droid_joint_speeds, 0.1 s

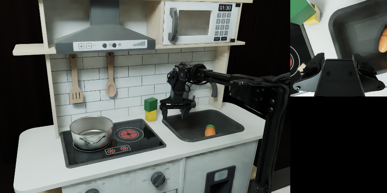R joints -2 3 5 -4 68 19, 348 -25 175, 25 -8 -96, -34 -94 -1, 50. Camera -228 362 497, 84 -41 -36, -43 -90 2

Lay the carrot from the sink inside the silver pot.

[-0.40, 0.09, -0.03, 0.00, -0.02, -0.06, 0.00]
